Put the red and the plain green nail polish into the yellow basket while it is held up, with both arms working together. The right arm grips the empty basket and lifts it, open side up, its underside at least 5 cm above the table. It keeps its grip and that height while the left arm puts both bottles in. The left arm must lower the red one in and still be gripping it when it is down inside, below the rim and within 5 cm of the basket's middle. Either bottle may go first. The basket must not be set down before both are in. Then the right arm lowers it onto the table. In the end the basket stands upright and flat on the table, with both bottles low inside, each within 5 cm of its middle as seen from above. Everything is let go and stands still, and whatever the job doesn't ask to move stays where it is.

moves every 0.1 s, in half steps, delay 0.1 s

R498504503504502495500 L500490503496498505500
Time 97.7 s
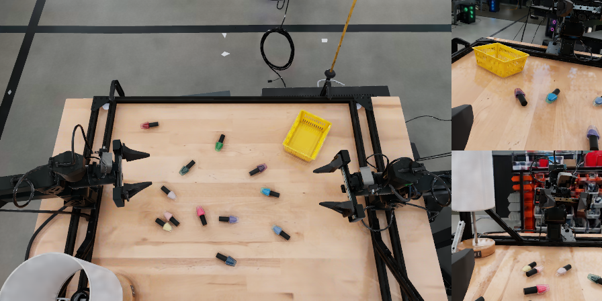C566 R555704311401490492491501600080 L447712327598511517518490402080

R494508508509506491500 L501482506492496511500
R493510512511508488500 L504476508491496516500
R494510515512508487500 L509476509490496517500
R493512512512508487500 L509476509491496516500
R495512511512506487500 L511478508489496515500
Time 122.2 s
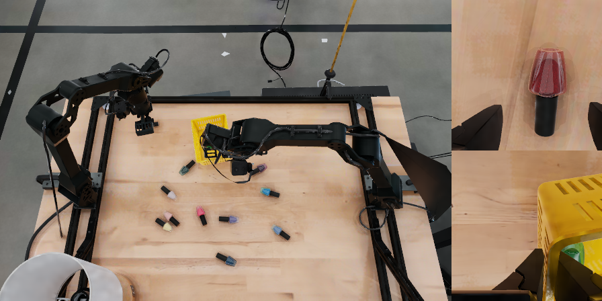C566 R500734352482591536402485488003 L430751384499600498481502598045

L493526502
L496526502
L497526500
L500520500
L498516499
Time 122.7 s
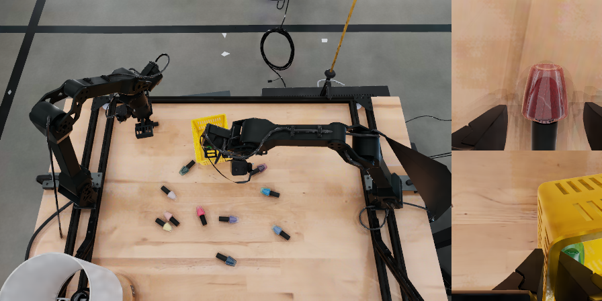C566 R500734352482591536402485488003 L429757384499600498483502598040

L500508500500502500460
L500504500502502501460
L498502499500500500473
L498500499500500500475
L500500500500500500475
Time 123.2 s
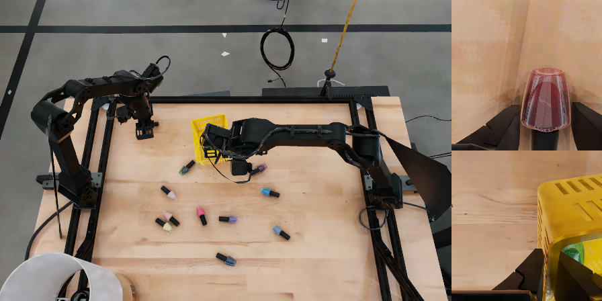C566 R500734352482591536402485488003 L429759384499600498484502599026

L500500500500500500475
L500492500
L500486500
L500478500500510500490
L500474500500520500490
L500472500500528500490
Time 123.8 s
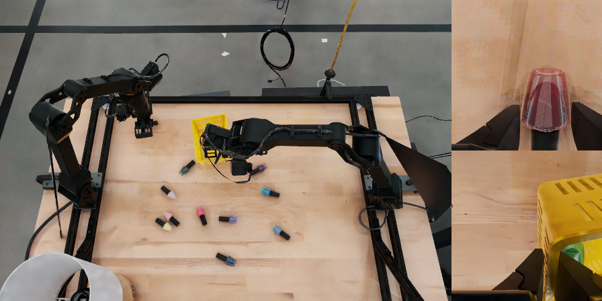C566 R500734352482591536402485488003 L429756385499600498487502599026

L499470502500532500490
L499470502500532500490
L500472500500532500490
L502472501501532498490
L500472500501534498490
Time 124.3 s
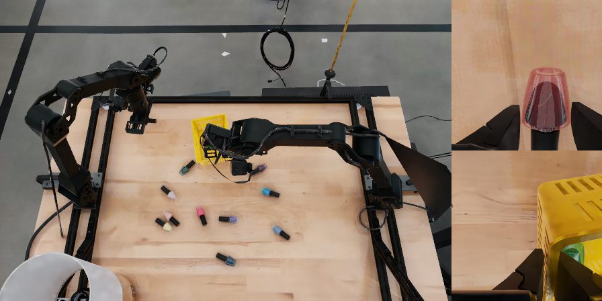C566 R500734352482591536402485488003 L429749384498600498514503599026

L502470501500534500490
L500470500500532500490
L500470500500532500490
L500472500500532500490
L502472501500532500490
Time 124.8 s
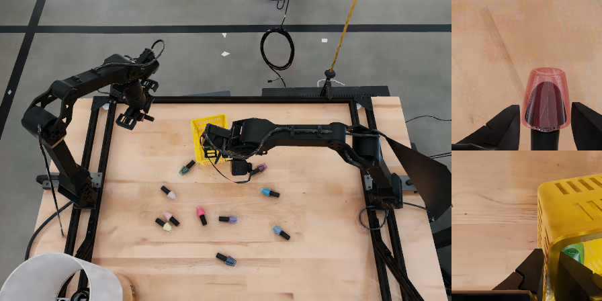C566 R500734352482591536402485488003 L429742385498600498542503591026

L500472500500532500490
L499472502500534500490
L499470502501534498490
L500472500501532498490
L500472500500530500490
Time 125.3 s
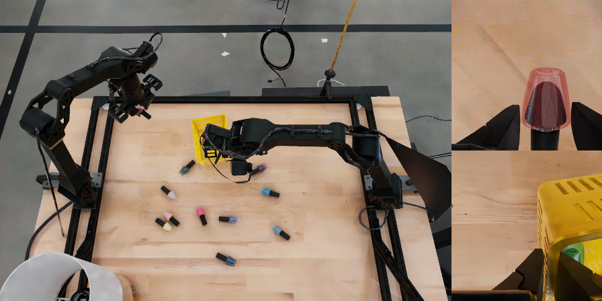C566 R500734352482591536402485488003 L429735385498600498566503575026

L502484501500518500490
L502494501500506500490
hold
hold
hold
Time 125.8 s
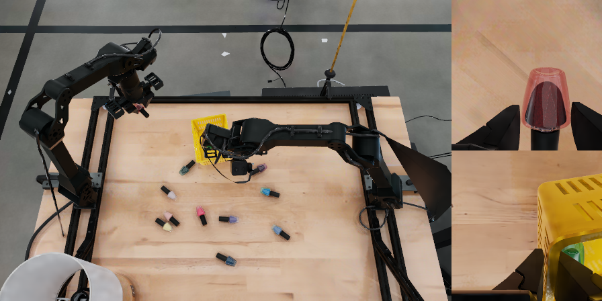C566 R500734352482591536402485488003 L429732385498600497574503567026

hold
L513496499501504498490
L547488500502516497490
L592478496504528495490
L631472484503538492490
L656470466501546491490
L665470444501550491490
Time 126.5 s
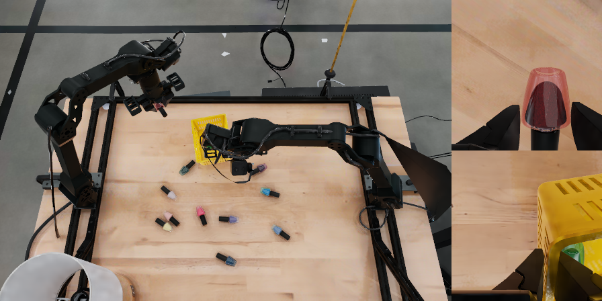C566 R500734352482591536402485488003 L449728383502600500586498551026

L656474426501548491490
L635478418501544491490
L603486424500534493490
L561492450501522496490
L524498480501508498490
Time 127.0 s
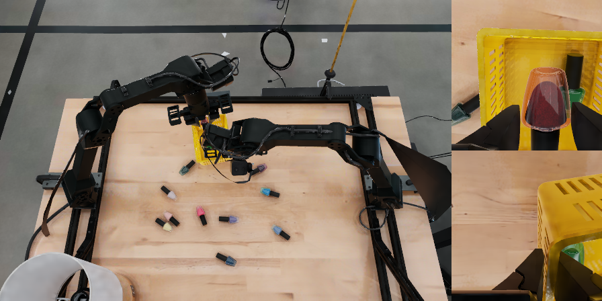C566 R500734352482591536402485488003 L482723365509600499598492517026

L505500496
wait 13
L497506500499500502490
L496516499498500506490
L496524499497502508490
L496526499499502509490
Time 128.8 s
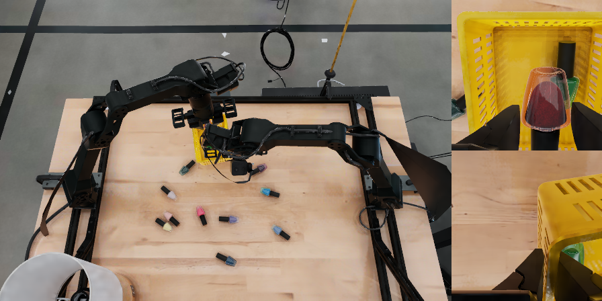C566 R500734352482591536402485488003 L484725364507600498599493515026

L494526501499500509490
L496528499499500509490
L496530499497500510490
L496530499497502510490
L498528499
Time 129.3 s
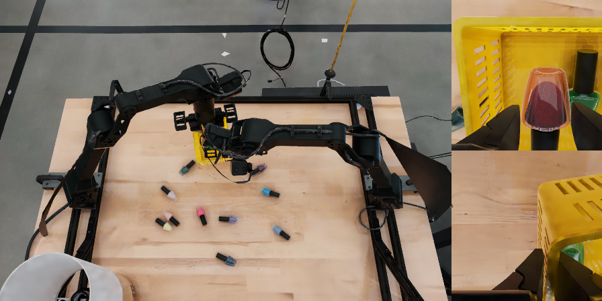C566 R500734352482591536402485488003 L483732364499600496599501515026

L498528499
L500528500
L501526498
L503526500
L503526500
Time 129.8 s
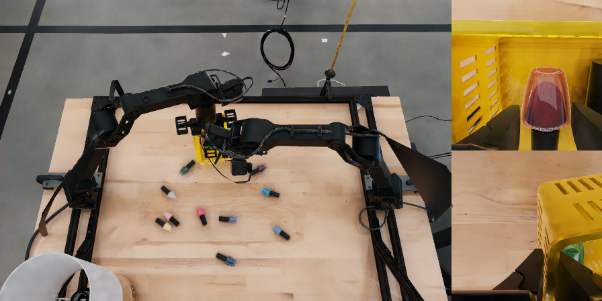C566 R500734352482591536402485488003 L483739364498600496599503514026

L500522500
L500516500
L498508499499500502514
L498502499500500500508
L498502499500500500506
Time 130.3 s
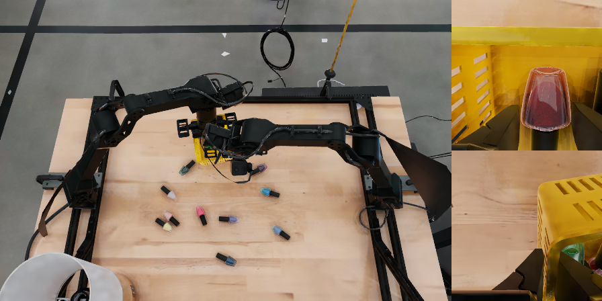C566 R500734352482591536402485488003 L483743364497600496599503514031

hold
hold
hold
L500492500
L500484500
L499478502
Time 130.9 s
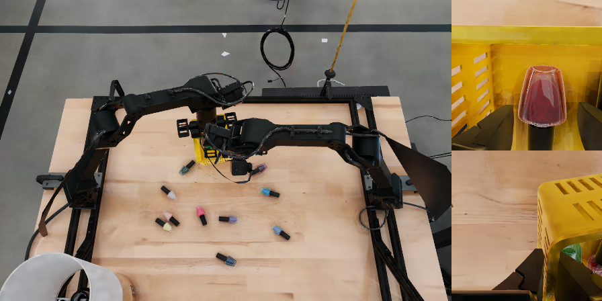C566 R500734352482591536402485488003 L483742364498600496599503514034

L497474500
L500470500
L497470500
L499470502500500497500
L499472502501500496500
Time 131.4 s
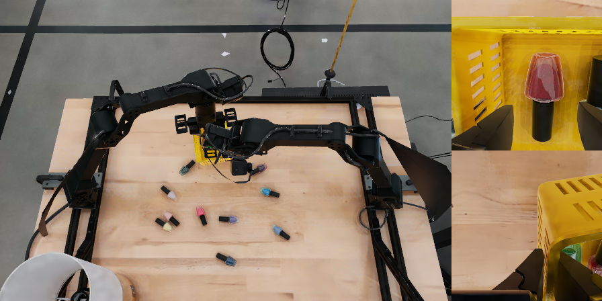C566 R500734352482591536402485488003 L482735364497600496599503514034

L503470500503500490500
L503470500502500487500
R503506502 L503472500501498486500
R508512506 L503472500501500486500
R510518510 L503472500502500487500
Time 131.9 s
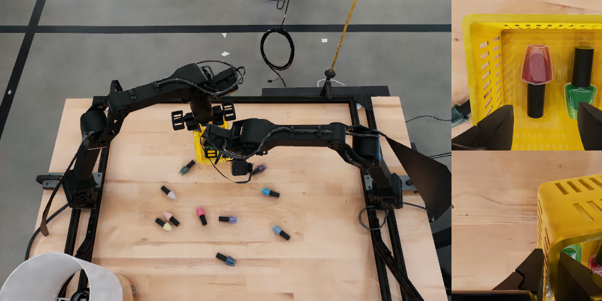C566 R501735353482591536402486488003 L483728364507600498599494515034

R511518513 L503474500502500487500
R512520511 L501484498501500491500
R512522511 L501496498
R510522510 L500500500
R507524508
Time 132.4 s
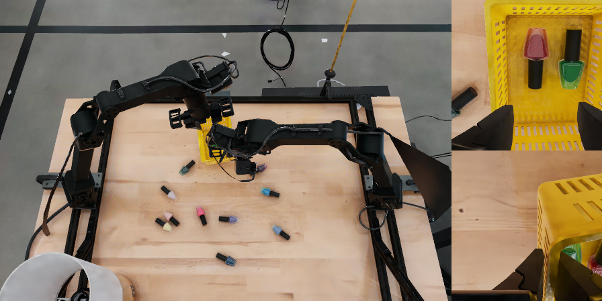C566 R504740355482592536402486488003 L483724364514599499598486515034

R505524504
R502526501
R502526501
R500526500
R500522500
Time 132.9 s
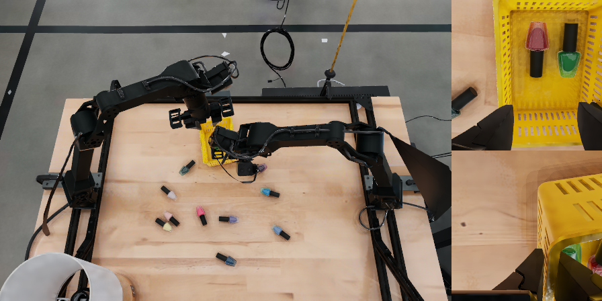C566 R505746356482591536402485488003 L483724364514599499598486515034

R500516500
R500514500
R500514500
R503512500501500498521
R503508500501500498521
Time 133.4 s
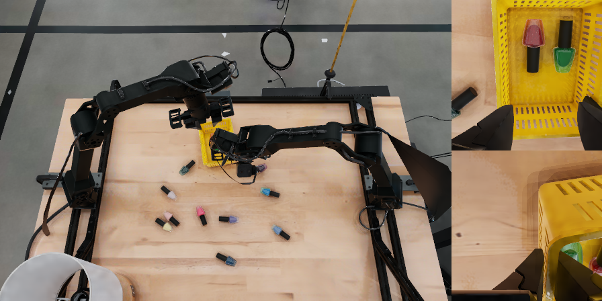C566 R504749356481591537402484488005 L483724364514599499598486515034

R503506500500500497516
hold
hold
hold
hold
